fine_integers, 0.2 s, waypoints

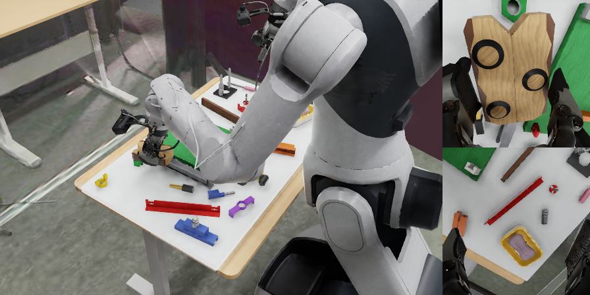R 369 -237 263, 35 24 -91, 57 -82 0, 109. L 485 169 72, 32 -4 -95, 30 -94 14, 74. Camera -219 846 883, 43 -64 -64, -83 -56 0
36925,-23654,26282,-28160,-8749,-6193,10919,48519,16922,7248,29683,4887,4809,7385

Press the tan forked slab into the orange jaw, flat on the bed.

36942,-23658,26310,-28153,-8770,-6221,10882,48411,13026,7565,29694,3745,4898,3323
